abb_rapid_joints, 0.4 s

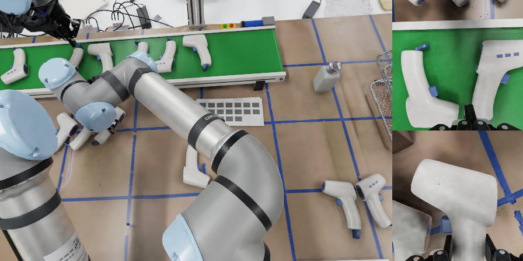R joints 134 -27 36 -99 -91 67, 538 318 52, -1 0 -100, -40 -92 0, 40. L joints -77 -138 -46 -88 89 193, 808 420 174, -3 -3 -100, 0 100 -3, 1. Camera 178 -13 815, 40 4 -91, -3 -100 -5
T_ROB_R: MoveAbsJ [133.8,-27.2,36.1,-99.2,-91.1,67.1], vmax, fine, tool0;
T_ROB_R: g_MoveTo 40.1;
T_ROB_L: MoveAbsJ [-76.6,-137.8,-46.3,-87.6,88.5,192.9], vmax, fine, tool0;
T_ROB_L: g_MoveTo 0.8;

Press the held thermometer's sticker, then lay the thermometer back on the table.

T_ROB_R: MoveAbsJ [124.8,-47.2,63.7,-108.3,-76.2,87.6], vmax, fine, tool0;
T_ROB_R: g_MoveTo 0.4;
T_ROB_L: MoveAbsJ [-80.8,-119.4,-71.1,-77.9,83.4,182.2], vmax, fine, tool0;
T_ROB_L: g_MoveTo 0.2;
